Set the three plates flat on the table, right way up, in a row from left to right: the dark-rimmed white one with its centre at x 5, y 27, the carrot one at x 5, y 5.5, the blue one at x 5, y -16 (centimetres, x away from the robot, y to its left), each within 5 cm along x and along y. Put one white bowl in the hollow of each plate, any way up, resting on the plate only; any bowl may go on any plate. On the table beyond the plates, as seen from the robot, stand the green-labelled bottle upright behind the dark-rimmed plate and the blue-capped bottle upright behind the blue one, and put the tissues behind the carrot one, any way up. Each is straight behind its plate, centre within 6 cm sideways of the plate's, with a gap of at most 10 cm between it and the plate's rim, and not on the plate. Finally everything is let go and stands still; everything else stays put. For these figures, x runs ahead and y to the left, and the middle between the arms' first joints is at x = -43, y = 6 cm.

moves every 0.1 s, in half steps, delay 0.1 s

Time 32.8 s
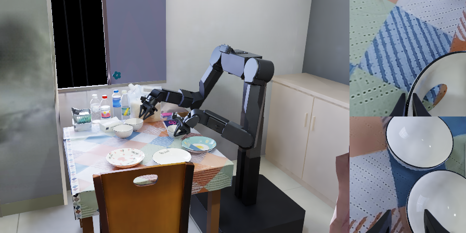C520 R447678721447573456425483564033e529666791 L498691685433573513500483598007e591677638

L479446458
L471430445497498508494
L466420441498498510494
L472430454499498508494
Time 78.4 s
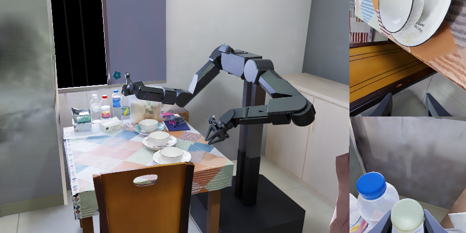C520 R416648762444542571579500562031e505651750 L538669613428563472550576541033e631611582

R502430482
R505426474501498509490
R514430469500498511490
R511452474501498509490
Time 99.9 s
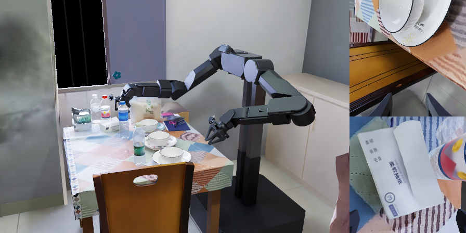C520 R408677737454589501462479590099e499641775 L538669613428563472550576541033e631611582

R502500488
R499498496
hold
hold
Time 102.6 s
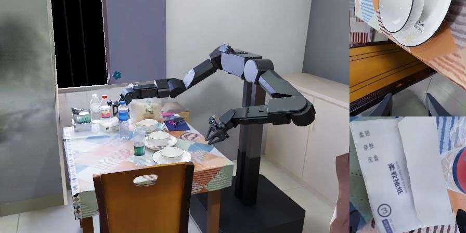C520 R404688740457590497453480586099e496637774 L538669613428563472550576541033e631611582

R491538518
R501540504502500494500
R510540495500500494500
R509526486499498496460
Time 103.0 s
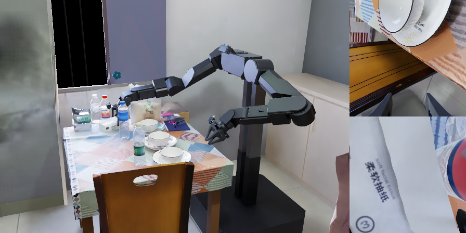C520 R403693744458591498454481587100e494634774 L538669613428563472550576541033e631611582

R509514482501498496460
R508512484501498496460
R507510481501498498460
R508510484501498498460
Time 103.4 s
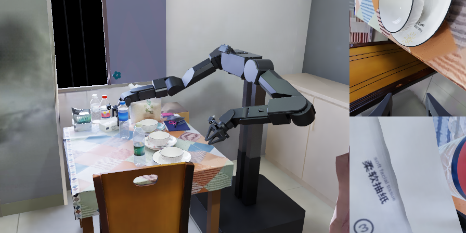C520 R403694744459591497454481587089e494634773 L538669613428563472550576541033e631611582

R509494480
R509474480
R520444473
R530422470498498506490
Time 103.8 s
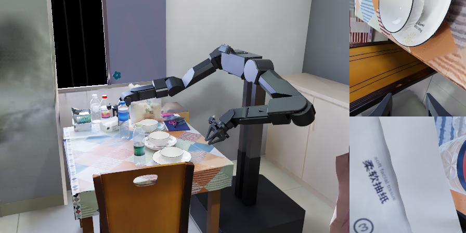C520 R406692742462593500453480586089e495635773 L538669613428563472550576541033e631611582

R529402468494496511490
R527392480493498512490
R519408490494500511490
R512426491494498511490
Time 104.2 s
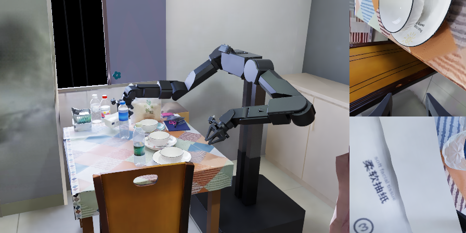C520 R414680736463593500452481586089e499642777 L538669613428563472550576541033e631611582

R504458499497500508490
R500480506
R498488512
R498488512
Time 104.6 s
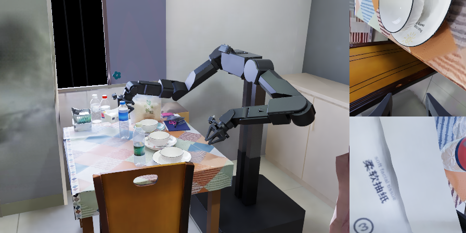C520 R415674734460592498452480585088e500643777 L538669613428563472550576541033e631611582

R498488512
R498488512
R497490509
R498494506
hold
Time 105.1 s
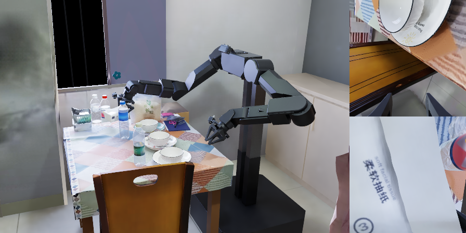C520 R415673736459591499453480586088e500643778 L538669613428563472550576541033e631611582

hold
hold
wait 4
R493484495
R486470491
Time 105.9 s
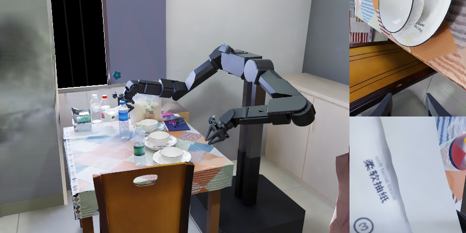C520 R415672736459591499453480586088e500642778 L538669613428563472550576541033e631611582

R473442480
R460416468
R451398454
R452396440
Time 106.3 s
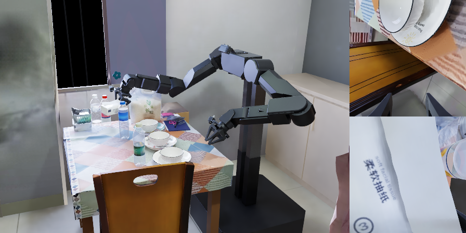C520 R409660736458591499455480587088e495635776 L538669613428563472550576541033e631611582

R462402418499494496490e450398433
R470408408501494496490e457392427
R486430393504492495490
R502446377504490495490
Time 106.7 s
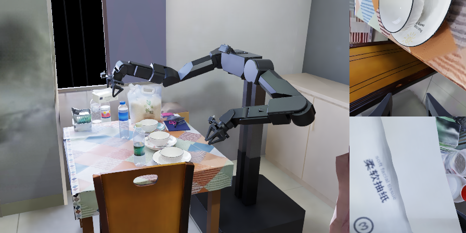C520 R401638723458591497453481586088e487617765 L538669613428563472550576541033e631611582

R516472380504488495490
R520486392504490495490
R517498423505494498490
R516500438505494498490
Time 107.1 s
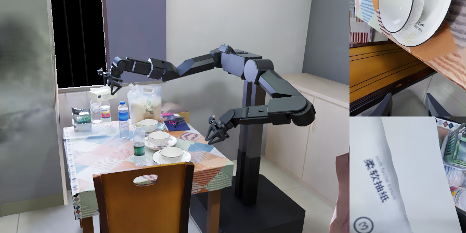C520 R403631703460592494447483583088e485606751 L538669613428563472550576541033e631611582

R523502425505492498490
R532502407505490498490
R548518387506486500490
R558536387506484500490
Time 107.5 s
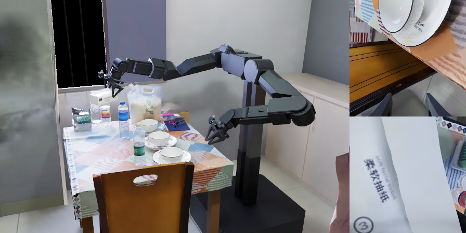C520 R408631690462592493443483580088e486605743 L538669613428563472550576541033e631611582

R566566413504486499490
R572594437504486499490
R575610459506486500490
R574606467503486503490e527594514
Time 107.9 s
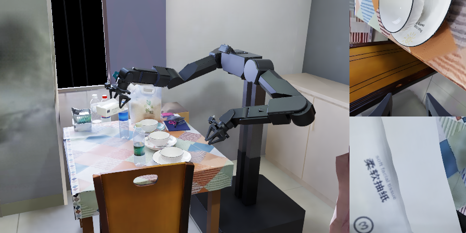C520 R419646677464593491437483576088e490616737 L538669613428563472550576541033e631611582

R566600466501486504490e527578514
R554604475502488505490
R534612478504494501490
R523620472506496502490
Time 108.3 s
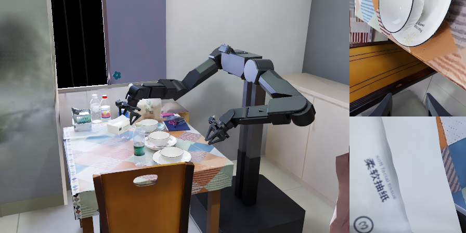C520 R431667671464592488432483572088e496632739 L538669613428563472550576541033e631611582

R519612471507500498490
R527598461506498496490
R522572470505496498490
R517556487508498496490
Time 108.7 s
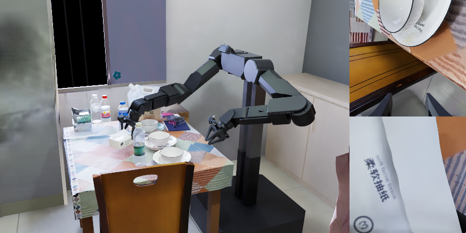C520 R432686667463592487432483572088e499636735 L538669613428563472550576541033e631611582

R508542495507500498490
R509538493506498500490
R513524488506496500514
R514510486504496499514
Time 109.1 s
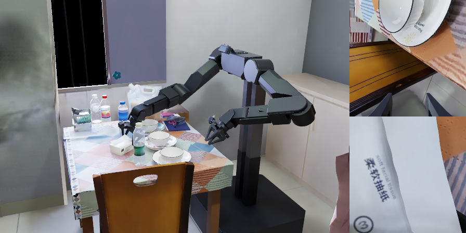C520 R433693667464592489433482572088e500636732 L538669613428563472550576541033e631611582

R513508488504496499512
R511506487
R511506487
R511506487
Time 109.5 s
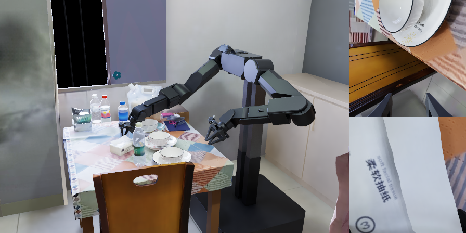C520 R433694667464593490433482572099e500636731 L538669613428563472550576541033e631611582

R509504488
R505502493
hold
R497498501
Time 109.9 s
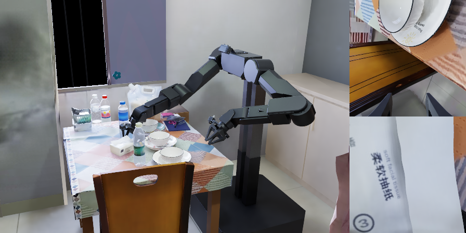C520 R435695666464593490432481571099e501636730 L538669613428563472550576541033e631611582

R497496501
R498496499
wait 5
R502484501
R504466501
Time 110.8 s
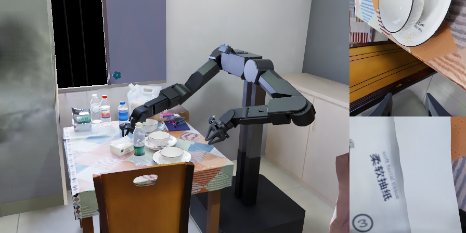C520 R435694666465593491432481570099e500635730 L538669613428563472550576541033e631611582

R503440499
R497424508
R497428520496502505500
R503434522493504506500
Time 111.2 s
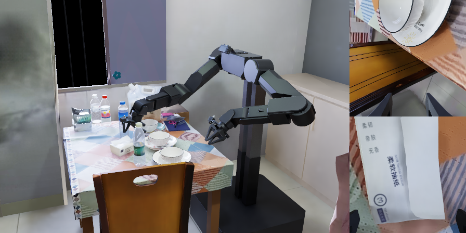C520 R436682664464593491431481570099e500636733 L538669613428563472550576541033e631611582

R520452533488508510500
R532466548483512517500e516560578
R552474574476518525500e534584606
R563468591475522533500
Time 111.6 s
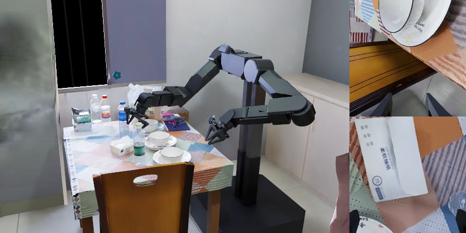C520 R441673671455589487440481577099e503645743 L538669613428563472550576541033e631611582

R582460590470522536500
R592454585468520535500
R589450590469518531500
R586452597473516528500
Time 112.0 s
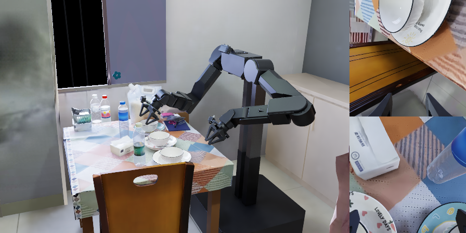C520 R457666691431571482462486591099e517663764 L538669613428563472550576541033e631611582

R584454601478516526500
R584456601479514522500
R583454600480512518500
R581454604484512515500e596532569
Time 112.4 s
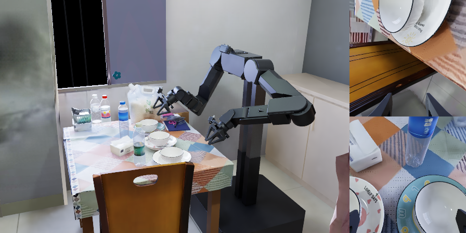C520 R471660707420558482473492596099e530671776 L538669613428563472550576541033e631611582

R572458594486510514500e596528557
R568466582485510512500
R548470562490508509500
R532474552493506508500
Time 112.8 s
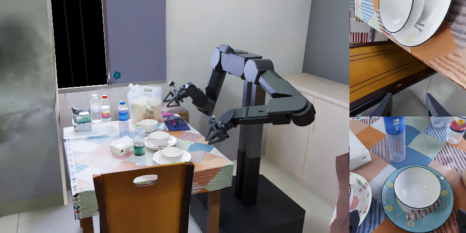C520 R485654722415550483480499598099e546676786 L538669613428563472550576541033e631611582

R514484533498504506500e532504516
R508492520e524504509
R502496513
R502494505
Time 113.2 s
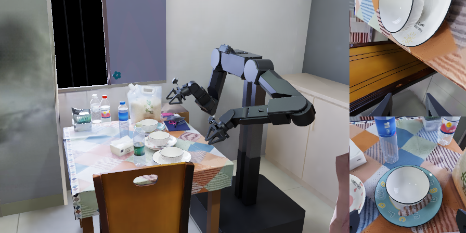C520 R487652727413547485482499598099e551676790 L538669613428563472550576541033e631611582

R502494505
R502496505
R503498503
hold
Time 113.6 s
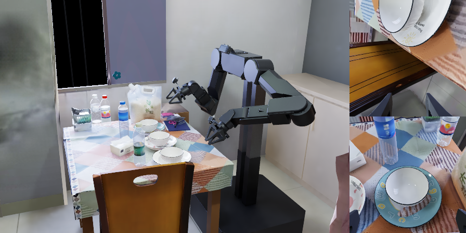C520 R488652728413547485482499598099e551676790 L538669613428563472550576541033e631611582

hold
hold
hold
hold
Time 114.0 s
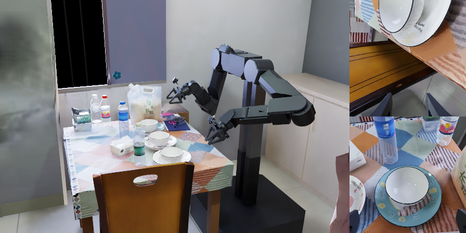C520 R488652728413547485482500598099e551676790 L538669613428563472550576541033e631611582

hold
hold
hold
hold
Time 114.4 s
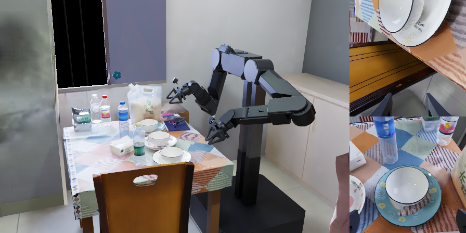C520 R488652728413547485482500598099e551676790 L538669613428563472550576541033e631611582

hold
hold
hold
hold
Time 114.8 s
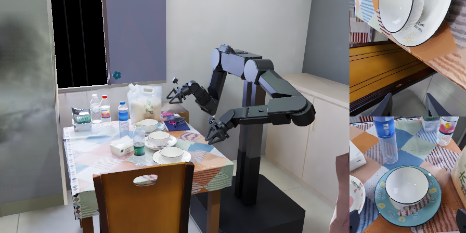C520 R488652728413547485482500598099e551676790 L538669613428563472550576541033e631611582

done
